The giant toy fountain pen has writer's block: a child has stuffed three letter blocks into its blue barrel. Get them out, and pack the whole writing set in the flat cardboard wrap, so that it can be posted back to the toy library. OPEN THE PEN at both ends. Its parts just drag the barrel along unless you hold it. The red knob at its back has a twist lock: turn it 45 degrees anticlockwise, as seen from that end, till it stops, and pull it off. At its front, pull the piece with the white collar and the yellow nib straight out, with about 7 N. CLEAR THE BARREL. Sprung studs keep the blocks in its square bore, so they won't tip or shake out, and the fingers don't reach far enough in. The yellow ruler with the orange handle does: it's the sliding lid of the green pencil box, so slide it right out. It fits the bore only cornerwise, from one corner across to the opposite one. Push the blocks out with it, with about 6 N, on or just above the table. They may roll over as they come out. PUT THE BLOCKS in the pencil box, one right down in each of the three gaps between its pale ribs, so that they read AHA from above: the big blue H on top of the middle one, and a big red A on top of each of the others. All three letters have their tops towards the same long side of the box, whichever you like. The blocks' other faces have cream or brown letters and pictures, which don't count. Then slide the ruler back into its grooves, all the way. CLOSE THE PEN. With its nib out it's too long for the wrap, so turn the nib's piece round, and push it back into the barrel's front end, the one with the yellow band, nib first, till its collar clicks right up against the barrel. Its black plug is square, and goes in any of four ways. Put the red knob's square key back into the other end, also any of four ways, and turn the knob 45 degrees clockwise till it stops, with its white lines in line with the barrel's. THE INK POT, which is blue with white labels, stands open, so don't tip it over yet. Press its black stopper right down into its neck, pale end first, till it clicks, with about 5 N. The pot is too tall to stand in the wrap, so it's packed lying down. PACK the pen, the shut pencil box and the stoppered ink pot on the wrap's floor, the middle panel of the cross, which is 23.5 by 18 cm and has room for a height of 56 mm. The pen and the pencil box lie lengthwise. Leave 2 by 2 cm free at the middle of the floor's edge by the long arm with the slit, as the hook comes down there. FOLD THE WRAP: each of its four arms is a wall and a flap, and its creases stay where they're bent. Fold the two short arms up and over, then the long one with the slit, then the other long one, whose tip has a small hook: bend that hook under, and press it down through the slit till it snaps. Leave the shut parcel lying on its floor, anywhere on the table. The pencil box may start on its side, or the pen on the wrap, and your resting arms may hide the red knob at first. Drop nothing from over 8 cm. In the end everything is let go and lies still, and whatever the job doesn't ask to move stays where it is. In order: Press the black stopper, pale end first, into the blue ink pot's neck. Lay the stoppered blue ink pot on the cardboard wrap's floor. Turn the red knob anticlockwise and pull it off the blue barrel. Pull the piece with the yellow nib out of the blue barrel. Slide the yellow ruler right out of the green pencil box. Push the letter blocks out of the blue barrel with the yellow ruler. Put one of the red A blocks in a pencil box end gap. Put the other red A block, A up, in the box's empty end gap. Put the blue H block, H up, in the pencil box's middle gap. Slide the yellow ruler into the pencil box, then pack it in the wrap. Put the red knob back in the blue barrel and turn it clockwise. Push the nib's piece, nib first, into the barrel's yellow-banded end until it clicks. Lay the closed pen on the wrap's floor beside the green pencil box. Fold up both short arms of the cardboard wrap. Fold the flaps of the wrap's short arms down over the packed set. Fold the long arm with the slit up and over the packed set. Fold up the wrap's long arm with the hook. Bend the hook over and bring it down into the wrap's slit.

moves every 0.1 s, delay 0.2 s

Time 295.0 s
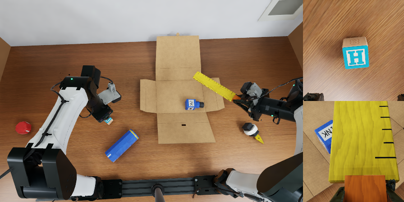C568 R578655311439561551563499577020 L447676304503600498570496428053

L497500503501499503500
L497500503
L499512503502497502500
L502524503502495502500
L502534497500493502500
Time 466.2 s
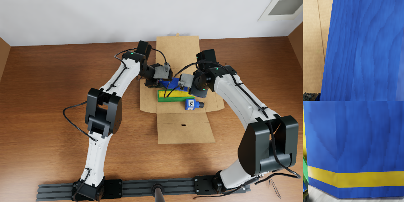C568 R547678336492594533526470592053 L515686347569572497483513402057

R483504492497497505490 L506491508495492498490
R483504492497497505490 L506491508495492498490
R484504492497497505490 L506491508495492498490
R483504492497496505490 L506491508495492498490
R483504492497496505490 L506491508495492498490
R483504492497497505490 L506491508495491498490
R483504492497497505490 L506491508495492498490
R483504492497497505490 L506490508495491498490
R483504492497496505490 L508490509494490497490
R483504492497496505490 L509489509494490497490
R483504492497496505490 L508489509494490497490
R482504491497496505490 L507490508494490497490
R482505491497496505490 L507490508494490497490
R482505491496496506490 L507490508494490498490
R481505490496496506490 L506490507493491498490
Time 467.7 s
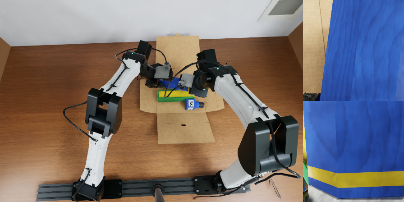C568 R547678336493594533526469591053 L516686347569572498483513402057

R481505490496496506490 L506490507493491498490
R481505490496496506490 L506490508494491498490
R480505490496496506490 L506490508494491498490
R480505490496496506490 L506490508494491498490
R480505490496496506490 L506490508494491498490
R481505490496496506490 L506490508494491498490
R481505490496496506490 L506490508494491498490
R481505490496496506490 L506490507494491498490
R480505490496496506490 L506490507494491498490
R500500500500500500490 L506490507494491498490
L506490507493491498490
L506490507493491498490
R497501499 L505491508494491498490
R497502498 L504491507494491498490
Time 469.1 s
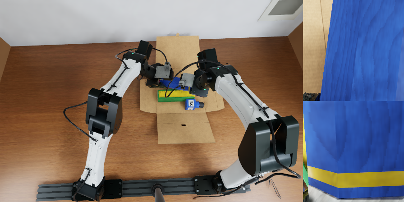C568 R548677337493594534526469591053 L517686347570572498484513402057

R497502498 L504492507493491498490
R497502498 L504492506493491498490
R496502498 L504492507493491498490
R496502498 L504492507493491498490
R496502498 L504492507493491498490
R496502498 L505491507493491498490
R496502498 L506489509493490497490
R495503497 L506490508493489497490
R494503496 L505491507492489498490
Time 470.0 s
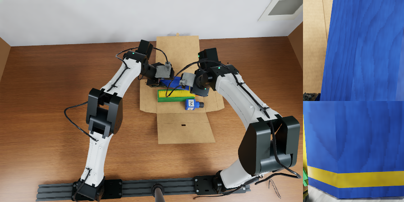C568 R548677337494594534526468591053 L517686348570572499484514402057

R494504496 L504491507492489498490
R492504495 L503491506492489498490
R493504495 L503491506492490498490
R492504495 L503491506492490498490
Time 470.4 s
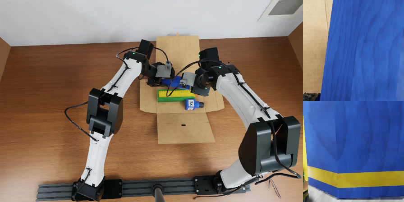C568 R549677338494594535526468591053 L518685348570571499484515402057

R492504495 L503491506492490498490
R492504495 L503491506492489498490
R492505495 L503491506492489498490
R492504495 L503491506492490498490
R492505495 L503492506491490498490
R492505495 L503491506492490498490
R492505495 L503491506492490498490
R492505494 L502492506492489498490
R492505495 L502492506492489498490
R492505494 L502492505491490498490
R491505494 L502492505491490498490
R491505494 L502492505492490498490
R491505494 L502492505492490498490
R491505494 L502492505491490498490
R491505494 L502492505491490498490
R491505494 L502492505492490498490
R491505494 L502492505492490498490
R491505494 L502492505491490498490
R491505494 L502492505491490498490
R491505494 L503491506491489498490
R491505494 L505489508490487497490
R491505494 L505488509490486497490
R491505494 L505488509490486497490
R490505494 L504488509490487497490
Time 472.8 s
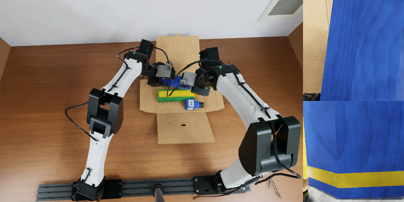C568 R549677338495593535525467591053 L518685348570571499484515402057

R489506494498500502490 L504489508489487497490
R489506494498500502490 L503488508490487497490
R489506493497500502490 L503489508489487498490
R489507493497500503490 L503489508489487498490
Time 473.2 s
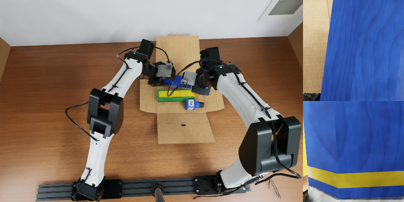C568 R550676338495593535525467591053 L519685349571571500484515402057

R489507493497500503490 L503489508489487497490
R488508492497500503490 L502490506489487498490
R488508492497500503490 L502490506489487498490
R488508492497500503490 L502490506489487498490
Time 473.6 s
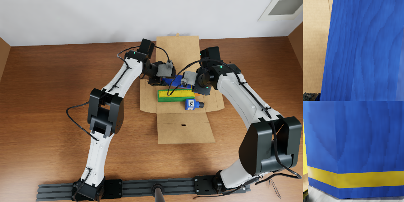C568 R550676339495593536525466591053 L519685349571571500484516402057

R488508492497500503490 L502490506489487498490
R488508492497500503490 L502490506489487498490
R488508492497500503490 L502490506489487498490
R488508492497500503490 L502490506489487498490
R488508492497500503490 L502490506489487498490
R488508492497500503490 L502490506489487498490
R488508492497500503490 L502490506489487498490
R488508492497500503490 L502490506489487498490
R488508492497500503490 L502490506489487498490
R488508492497500503490 L502490506489487498490
R488508492497500503490 L502490506489487498490
R488508492497500503490 L502490506489487498490
R488508492497500503490 L502490506489487498490
R488508492497500503490 L503489507488485497490
R487508492497500503490 L504486510486482497490
R488508492497500503490 L504485510484480496490
R487508491497500503490 L504485510484481496490
R486508491497500503490 L503485510484481496490
R486508491496500503490 L502485510484481497490
R485509491496500503490 L502486509484481497490
R485509490496500503490 L502486509484481497490
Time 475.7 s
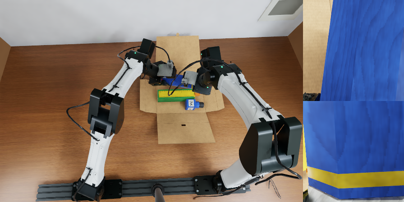C568 R551676339496593537525466590053 L520684349571570500485516403057

R485510489496500504490 L502487508484481497490
R485510489496500504490 L502487508484481497490
R485510489496500503490 L501487508484481497490
R485510489496500503490 L501487508484481497490
R485510489496500504490 L501487508484481497490
R485510489496500504490 L501487508484481497490
R485510489496500504490 L501487508484481497490
R485510489496500504490 L501487508484481497490
R485510489496500504490 L501487508484481497490
R485510489496500504490 L501487508484481497490
R500500500500500500490 L501487508484481497490
L501487508484481497490
L500488508483481497490
